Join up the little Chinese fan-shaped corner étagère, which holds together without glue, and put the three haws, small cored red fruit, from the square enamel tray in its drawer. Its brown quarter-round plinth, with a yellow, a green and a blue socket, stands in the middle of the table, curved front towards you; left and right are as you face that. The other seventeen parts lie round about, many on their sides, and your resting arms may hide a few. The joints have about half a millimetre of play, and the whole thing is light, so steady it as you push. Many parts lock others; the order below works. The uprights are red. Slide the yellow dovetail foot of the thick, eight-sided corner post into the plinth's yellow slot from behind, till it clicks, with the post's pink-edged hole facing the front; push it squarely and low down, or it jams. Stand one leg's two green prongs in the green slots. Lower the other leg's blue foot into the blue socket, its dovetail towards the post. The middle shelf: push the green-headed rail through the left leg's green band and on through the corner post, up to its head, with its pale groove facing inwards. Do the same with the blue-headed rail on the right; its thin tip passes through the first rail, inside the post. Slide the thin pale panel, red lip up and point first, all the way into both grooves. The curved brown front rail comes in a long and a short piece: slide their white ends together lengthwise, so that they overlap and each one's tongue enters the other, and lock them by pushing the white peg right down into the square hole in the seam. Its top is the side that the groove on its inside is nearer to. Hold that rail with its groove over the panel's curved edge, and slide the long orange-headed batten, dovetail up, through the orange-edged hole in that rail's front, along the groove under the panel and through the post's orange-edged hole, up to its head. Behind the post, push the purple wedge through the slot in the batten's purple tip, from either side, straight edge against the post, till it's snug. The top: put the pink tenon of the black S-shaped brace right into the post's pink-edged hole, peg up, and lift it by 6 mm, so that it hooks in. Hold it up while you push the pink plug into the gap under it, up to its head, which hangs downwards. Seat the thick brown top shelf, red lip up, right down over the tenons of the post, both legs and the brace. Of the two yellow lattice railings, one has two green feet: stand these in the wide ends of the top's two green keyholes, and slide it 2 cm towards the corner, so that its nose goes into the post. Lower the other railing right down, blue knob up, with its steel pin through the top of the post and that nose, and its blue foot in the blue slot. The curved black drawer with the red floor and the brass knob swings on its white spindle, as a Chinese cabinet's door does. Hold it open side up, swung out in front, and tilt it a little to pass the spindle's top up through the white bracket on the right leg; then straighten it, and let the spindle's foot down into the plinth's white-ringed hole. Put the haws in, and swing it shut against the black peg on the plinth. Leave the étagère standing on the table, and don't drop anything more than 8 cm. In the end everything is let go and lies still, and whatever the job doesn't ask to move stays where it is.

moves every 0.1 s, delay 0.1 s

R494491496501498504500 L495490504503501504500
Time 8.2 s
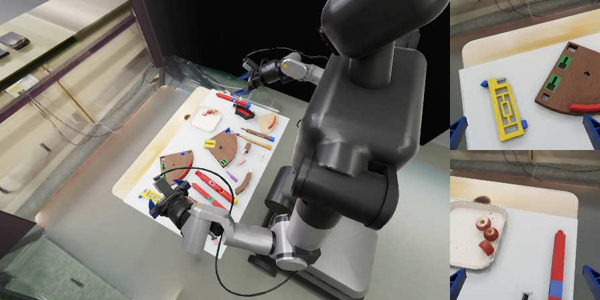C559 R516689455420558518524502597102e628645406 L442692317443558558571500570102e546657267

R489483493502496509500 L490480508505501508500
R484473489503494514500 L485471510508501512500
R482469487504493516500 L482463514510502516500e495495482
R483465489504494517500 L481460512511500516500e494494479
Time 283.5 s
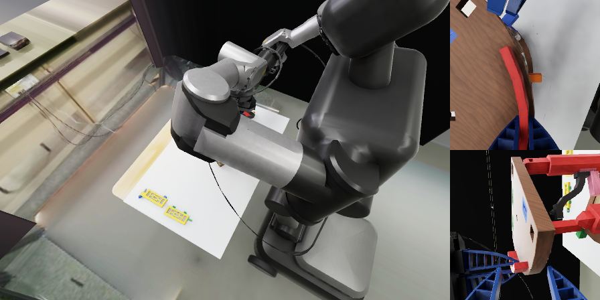C559 R517657406441517421511599513040e603601447 L515658383501597523598504480008e490570311

L496503497
L497503497
L497503497
L496503497
L496503497
L496503497
L496502497
L496502497
L497502498
L497502498
L497502498
L497502498
L497502498
L499501498
hold
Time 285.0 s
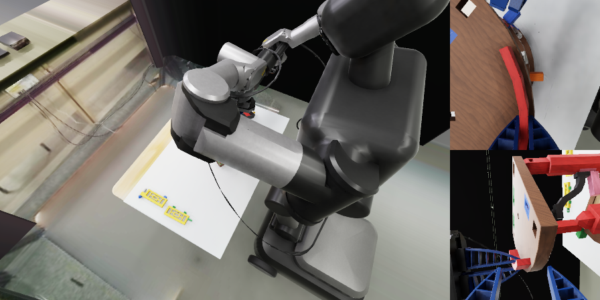C559 R517657406441517421511599513040e603601447 L514659383500598522598504480008e490571311

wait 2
L499499500
L498499502501501500494
L498500502
L499501501
L499503500
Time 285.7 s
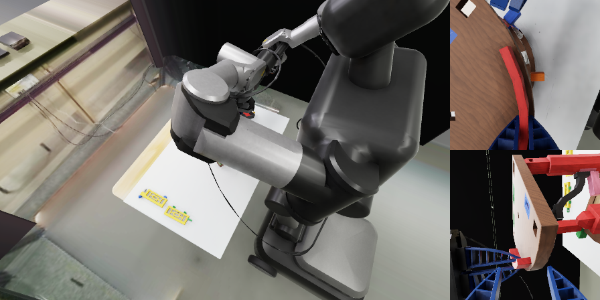C559 R517657406441517421511599513040e603601447 L514659383500597522598504479008e490571311

L500505500
L500504500
L501504500
L500505501
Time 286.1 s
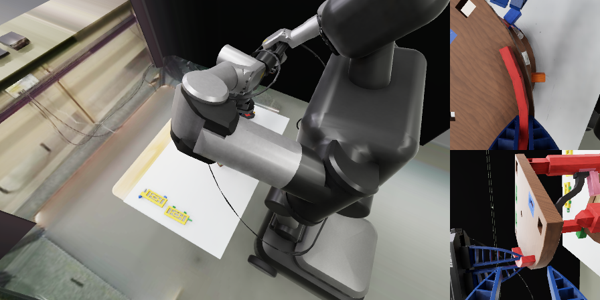C559 R517657406441517421511599513040e603601447 L513661383500597523598505479008e489572311

L501504500
hold
hold
hold
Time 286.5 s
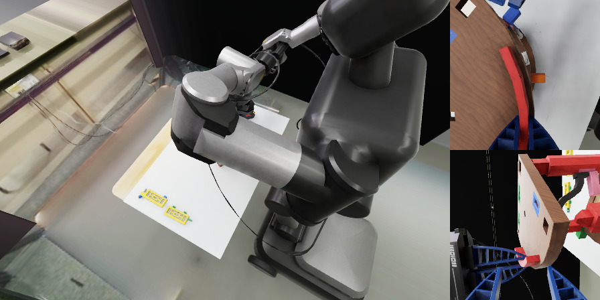C559 R517657406441517421511599513040e603601447 L514662383500597523598504479008e489572311

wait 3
L500503500
L500506500
L500505500
L500505500
L500505500
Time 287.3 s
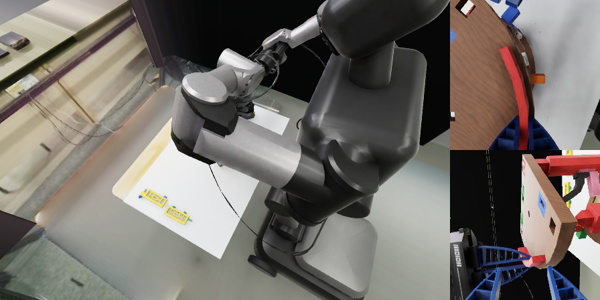C559 R517657406441517421511599513040e603601447 L514664383500597523598504479008e489573311

L500505500500499499494
L500502500
hold
hold
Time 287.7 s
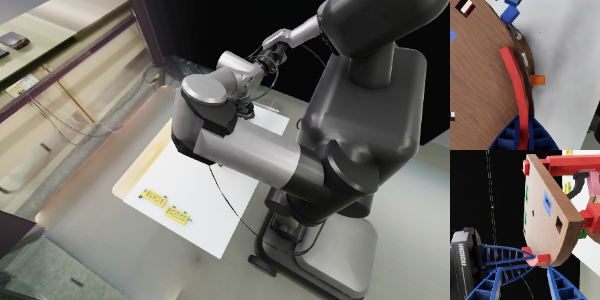C559 R517657406441517421511599513040e603601447 L514665383501597523598504480008e489574311

hold
L500502500
L500503500
L499504500
L500504500
L500504500
L500504500
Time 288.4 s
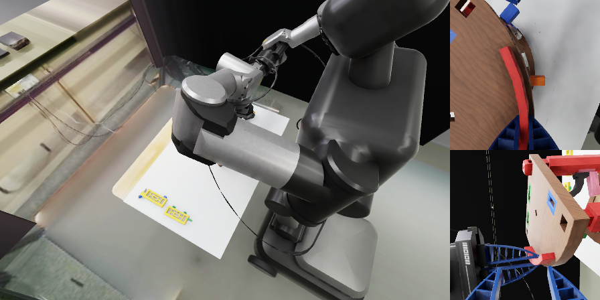C559 R517657406441517421511599513040e603601447 L514666383501597523598504480008e489575311

L500504500
L500503500
L499503501
L499504501
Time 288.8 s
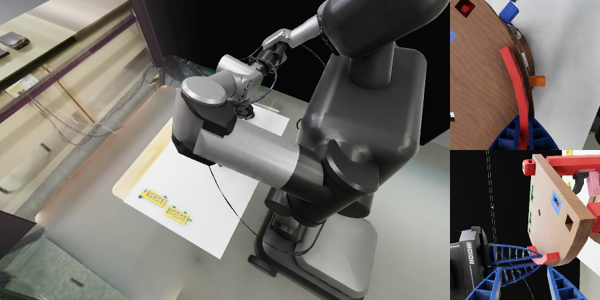C559 R517657406441517421511599513040e603601447 L513668383501597523598504480008e489575312

L500505500
L500505500
L500503500
hold
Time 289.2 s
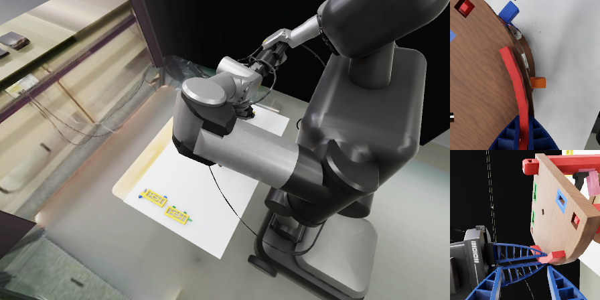C559 R517657406441517421511599513040e603601447 L513669383501597523598504480007e489576312

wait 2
L499498499499500498494
L499495499499500496494
L499497500
L499500501
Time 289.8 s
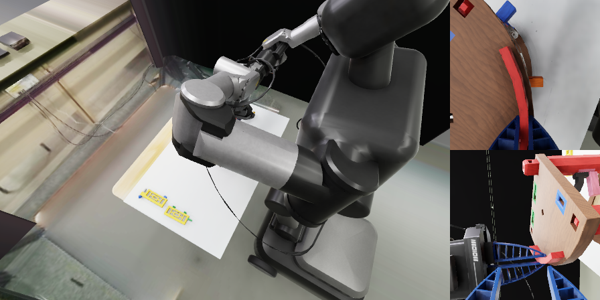C559 R517657406441517421511599513040e603601447 L513669383504597522598500480007e488577311

L500502501
L500502501501500501494
hold
hold
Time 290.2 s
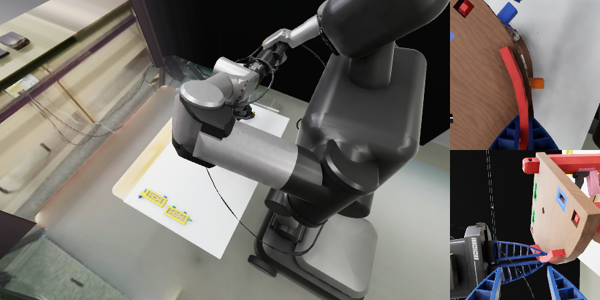C559 R517657406441517421511599513040e603601447 L513669383504597523598501480007e488577311

hold
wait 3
L500502499
L500503499500500498494
L500503499
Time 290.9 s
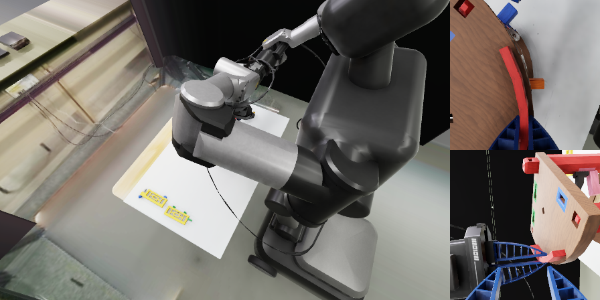C559 R517657406441517421511599513040e603601447 L513669384504597524598501480007e488577311

L499503498
L500503497
L500503497
L501503497
L501503497
L500503497
L500503498
L501503498
L501503497
L501503497
L501503497
L500503498
L500501498
L500499498
L500498498499500498494
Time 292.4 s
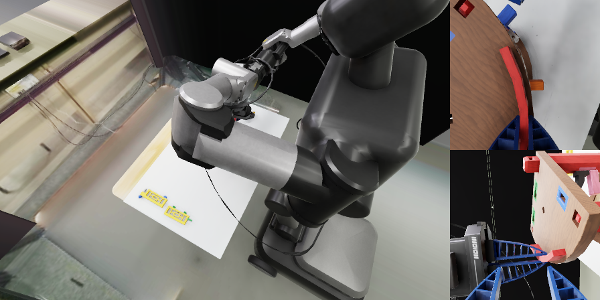C559 R517657406441517421511599513040e603601447 L513669384505597524598500480007e488577311

L499497499
L499499500
L501501500
L501502501
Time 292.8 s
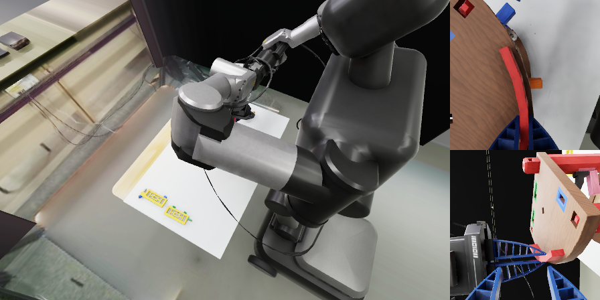C559 R517657406441517421511599513040e603601447 L513669383506597523598498480007e488578310

L501502500
L500502500
hold
hold
hold
hold
hold
L501502499
L501502499
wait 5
L500501499
L499500499500499500494
L499500499500499500514
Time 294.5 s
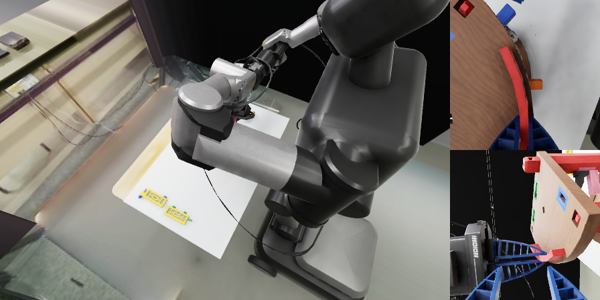C559 R517657406441517421511599513040e603601447 L513669384506597524598498480007e488578310

L500500499500500500514
L500500500500500500511
hold
hold
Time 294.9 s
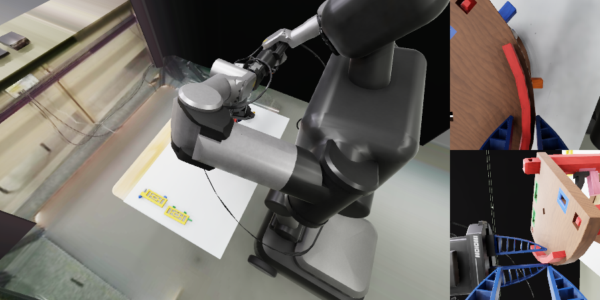C559 R517657406441517421511599513040e603601447 L513669383506597523598498480020e488577310

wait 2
L499485497
L498470493
L492472487500497500540
L488481482499494500540
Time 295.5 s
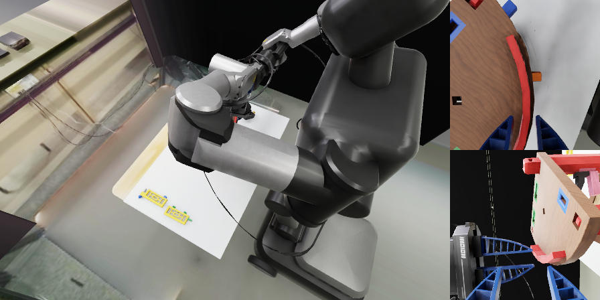C559 R517657406441517421511599513040e603601447 L512663381506597523598498482027e487575307

L484495474498491499539
L481503472498489499520
L481508472498489499508
L482510473498489499500
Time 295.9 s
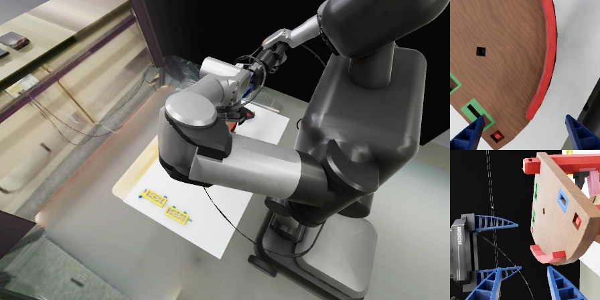C559 R517657406441517421511599513040e603601447 L505661370504598521600497495072e485572297

L482512472498488499500
L483512473497489499500
L484513473497489498500
L483514472498488498500
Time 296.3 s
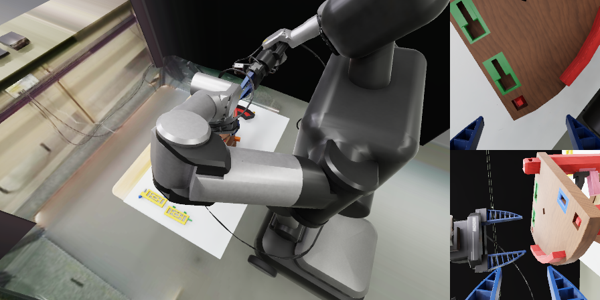C559 R517657406441517421511599513040e603601447 L498666360502598518599495512073e483573288

L483515473498489499500
L484515473497489499500
L484516473497488498500
L484515474498489498500
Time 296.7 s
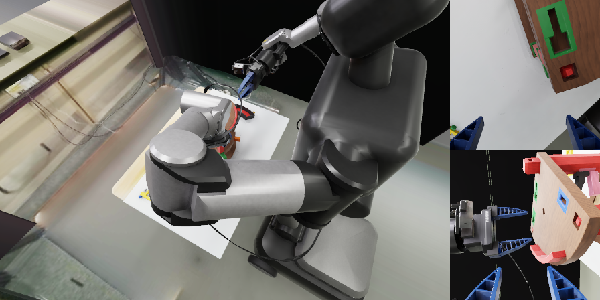C559 R517657406441517421511599513040e603601447 L491672349501599515596494528073e483574280

L484516474498489499500
L484517473498488499500
L485517473498489499500
L484517474498489499500
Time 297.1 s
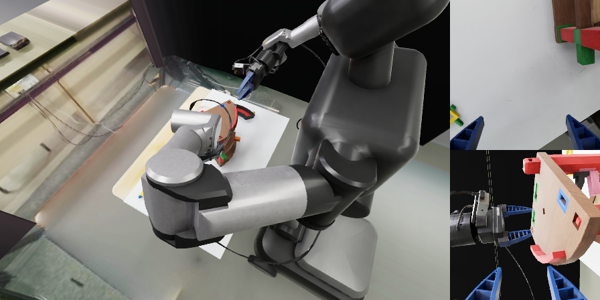C559 R517657406441517421511599513040e603601447 L484678338501599512590494544073e483577273

L484518473498488498500e501515481
L485517474497488498500e502516482
L486518474497488499500
L485518475498489499500
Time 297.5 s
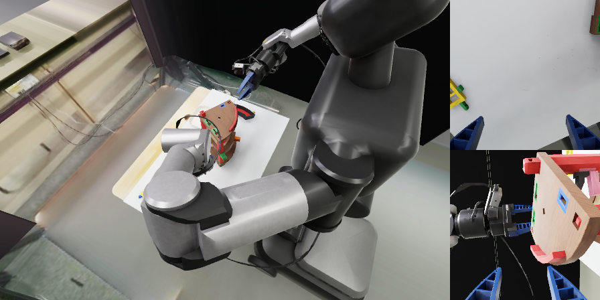C559 R517657406441517421511599513040e603601447 L478685327501600509581494558073e484582266

L486518474498489499500
L486519474498489499500
L486520474498489499500
L486520474498489498500e503514489
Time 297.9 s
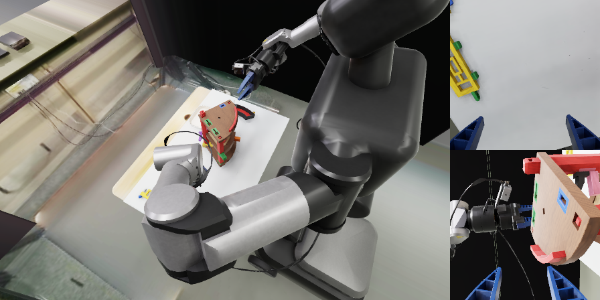C559 R517657406441517421511599513040e603601447 L472693317501600506571495570073e484585262

L488521475498489498500e503516490
L487522474497488499500
L488521476498489499500
L489521479498490499500
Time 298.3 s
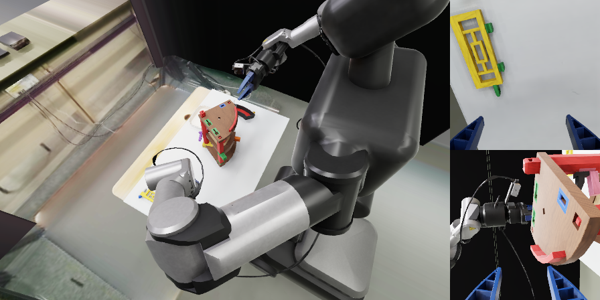C559 R517657406441517421511599513040e603601447 L466701307502600503559497581073e485590259

L491521481498491498500
L493518485499493499500
L494515487499495499500
L497510492499496499500
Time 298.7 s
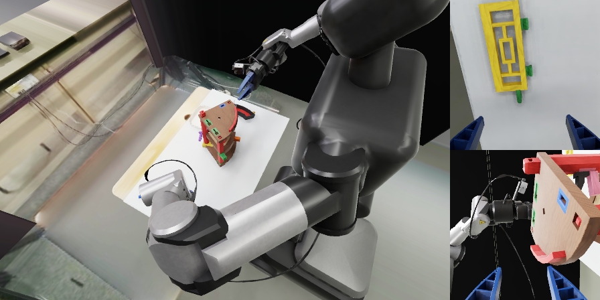C559 R517657406441517421511599513040e603601447 L463709299503600501549498587073e486594258

L498509496
L499510497500498500500e502510498
L500510497e502510498
L500507498
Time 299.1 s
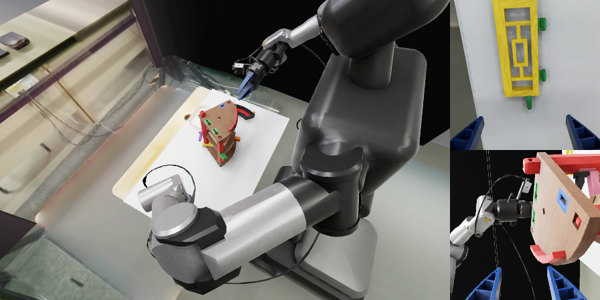C559 R517657406441517421511599513040e603601447 L462713297503600500546498589073e486597259

L499505499500499500500
L498505499
L499506500500499500500
L499506499
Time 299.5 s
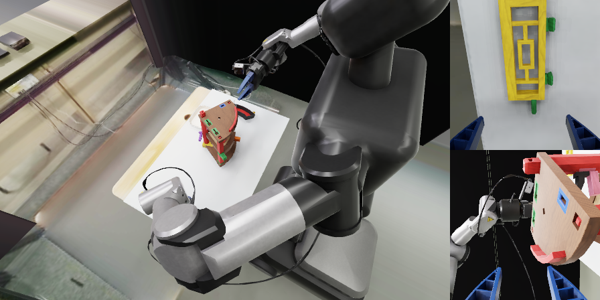C559 R517657406441517421511599513040e603601447 L461715296503600500545499590073e486599259

L500504500
hold
hold
hold
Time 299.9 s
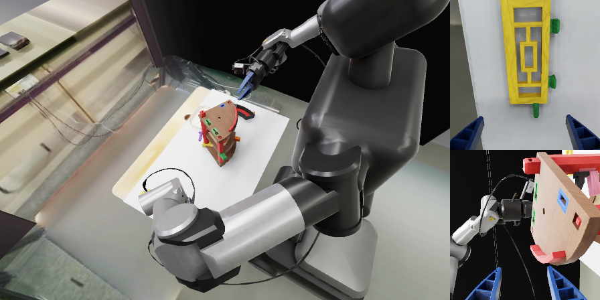C559 R517657406441517421511599513040e603601447 L461716295503600500544499590073e486600259

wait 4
L500508501500499499492
L499514502500499499492
L499515502501500499495
L499511502
L499507501
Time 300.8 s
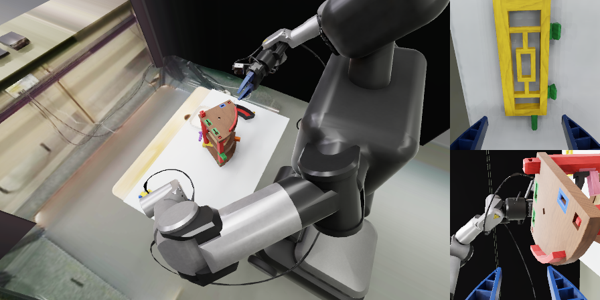C559 R517657406441517421511599513040e603601447 L461721296504600500544498590065e486604261

L500505502
L500506502
L500506501
L500506501
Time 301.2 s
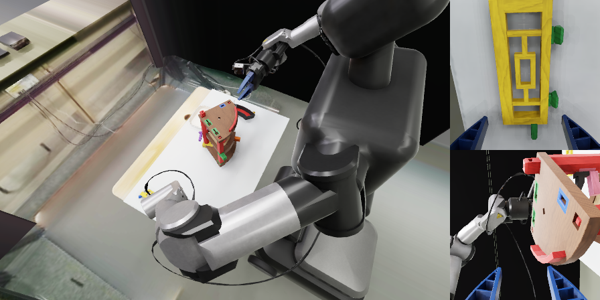C559 R517657406441517421511599513040e603601447 L461724296505600501544497590065e486606263

L499506501
L500505501
L500503500500500500460
L500501501500500500460
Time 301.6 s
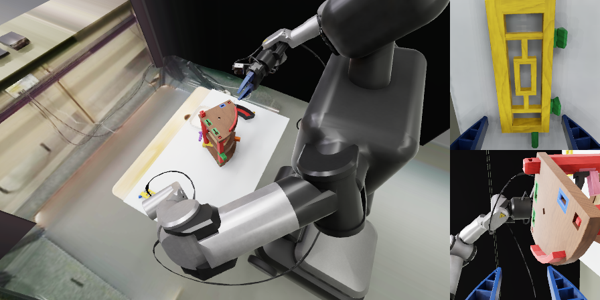C559 R517657406441517421511599513040e603601447 L461726296505600501544498590058e486608263

L499500501500500500460
L499499501500500500461
L500499501500500500461
L500499501500500500461
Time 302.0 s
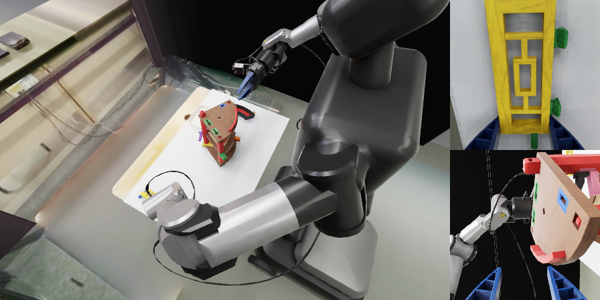C559 R517657406441517421511599513040e603601447 L461727296505600500544498590040e486608264

hold
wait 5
R493497489501503501490 L499489500
R486494479502506503490 L499478500
R485490471502508504494 L497483500501514501490
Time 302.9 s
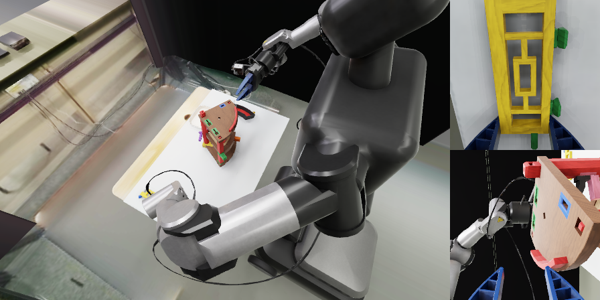C559 R515657403438517423510598514033e604601447 L461724296505600500544497590040e486606263

R484490470502509503500 L498494500502529501490
R486490469501508503500 L500500500501531500490
R485489470502507503500 L499500499501530500490
R484489470502508503500 L499500500501532500490
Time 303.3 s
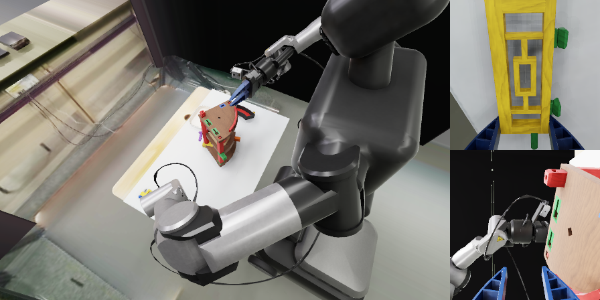C559 R507653392428517433507598516030e609600447 L461721296505600500575496566040e486604261

R484488470501508503500 L499500500502530501490
R485489468501508503500 L500500500502530500490
R483488469501509504500 L500500500501532500490
R484487469501508504500 L500501499501530500490
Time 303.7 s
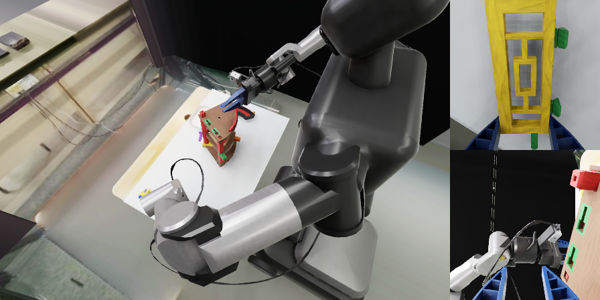C559 R500650381419516443505598520030e612607444 L460721297504600501597496524040e486603261

R484486470500508503500 L501501499501531500490
R482485471501509504500 L501501500502532500490
R483485472501509504500 L501501500502531500490
R483485472500509504500 L500501498501530500490
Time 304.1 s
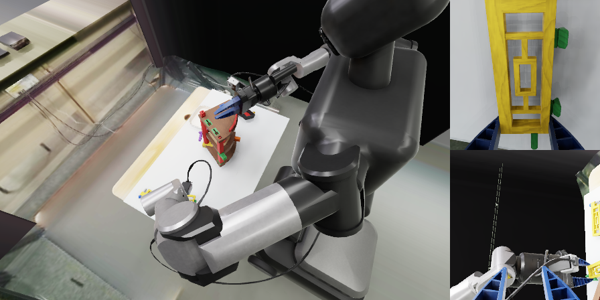C559 R493646369412514455503597523030e614627434 L460721297505600500597496477040e486603261

R481484471500509504500 L500500499501531500490
R482485472500509504500 L500500499501530500490
R481485473500509504500 L500501499502531500490
R479488472500508503500e479527449 L499501499502532500490
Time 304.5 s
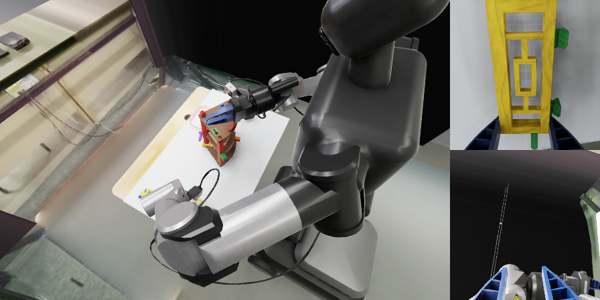C559 R485641359406510467501597526030e610646413 L460721297505600500576496435040e486603261

R479489473500507502500e477519454 L500501499501530500490
R477493477501505502500 L500500499502536501490
R475494481500504502500 L500500499502544500490
R484498490 L497495495502530500490
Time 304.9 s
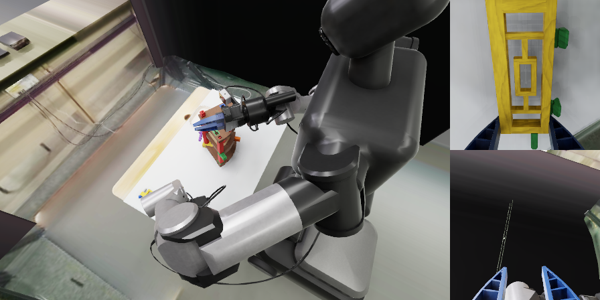C559 R476637349403507477500596527030e602654396 L460721297504600500531499405040e486603260

R495500495e491498505 L494489492502514500490
R500502500e494497512 L492478493503513501490
L491471498504516501490
L489466506504516501490
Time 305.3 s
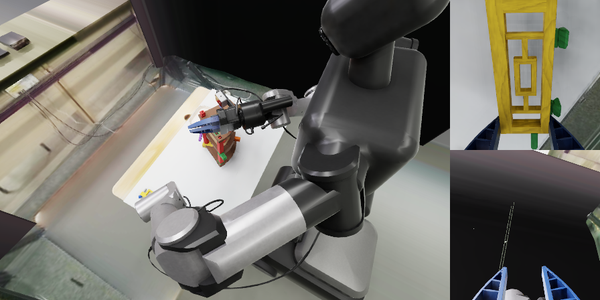C559 R473636347403506478500597526030e598654394 L458715295504600502501502400040e487599257

L491465511504515501490
L493472512504511501490
Re496498508 L494473513503510501490
Re495497510 L496471515502511501490
